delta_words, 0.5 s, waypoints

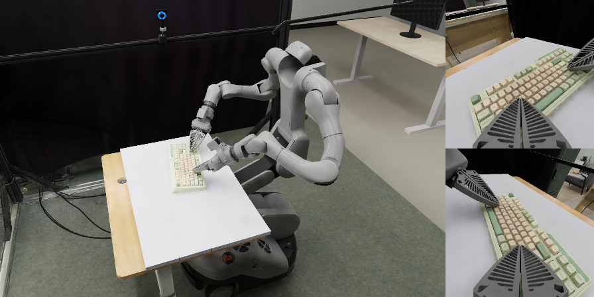R -158 1006 1462, -34 61 -72, -94 -17 30, 0. L -127 1004 1290, -74 61 29, 44 10 89, 0. Camera 1074, 0 56 83, 100 0 0

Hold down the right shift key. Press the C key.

R right 4 down 10 away 6 tipaway 0 L down 10 away 8 tipleft 1
